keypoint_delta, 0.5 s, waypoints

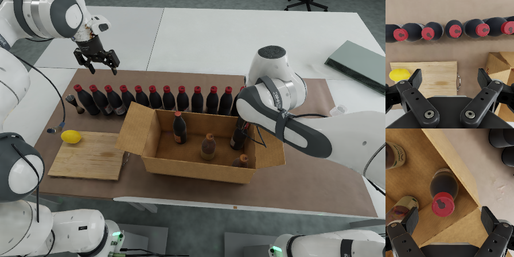R 218 664 433, 5 100 1, 70 -4 71, 88. L -360 538 591, -1 100 -1, 100 1 -9, 87. Camera 871, -1 85 52, 100 1 0

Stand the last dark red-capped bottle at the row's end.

R494508500489496498490505497 L500500500504500500495500501
